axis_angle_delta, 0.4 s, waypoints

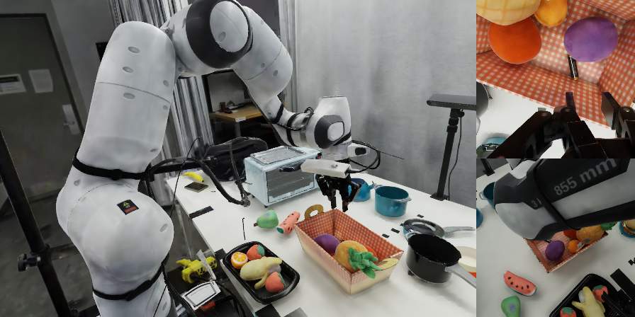R 610 96 159, 1 -6 -100, -23 97 -6, 34. Camera 34 -410 614, 41 85 -33, 87 -47 -13

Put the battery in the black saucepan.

position: 0.2 -0.3 -12.3; rotation: -0.79 -0.25 -0.56 3.0; gripper: 3.4
